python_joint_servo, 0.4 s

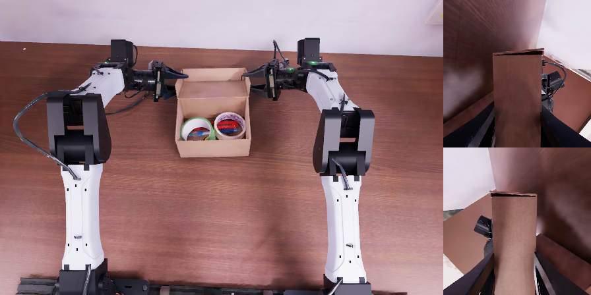R joints 2 159 135 -34 -69 62, 576 -58 77, 13 94 -30, -52 -19 -83, 37. L joints 2 152 120 -28 69 -59, 567 127 70, 23 -92 -31, 52 -15 84, 36. Camera -4 -18 802, 45 3 -89, 5 -100 0
right.servo_j([0.043, 2.779, 2.350, -0.589, -1.205, 1.083])
right.gripper.move(0.037)
left.servo_j([0.043, 2.662, 2.092, -0.483, 1.202, -1.034])
left.gripper.move(0.036)

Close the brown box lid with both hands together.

right.servo_j([0.049, 2.711, 2.300, -0.529, -1.217, 0.981])
right.gripper.move(0.033)
left.servo_j([0.042, 2.608, 2.034, -0.399, 1.210, -0.947])
left.gripper.move(0.033)
